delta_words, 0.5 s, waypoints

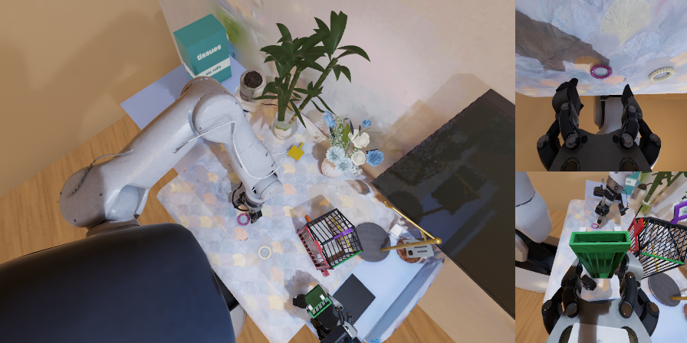R 174 808 -89, -54 30 79, 78 -17 60, 68. L -41 957 202, -24 95 -19, 64 0 -77, 73. Camera 1020, 0 93 36, 100 0 0

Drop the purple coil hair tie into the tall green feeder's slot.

R right 0 tipaway 0 close 16 L left 12 down 48 near 9 close 1
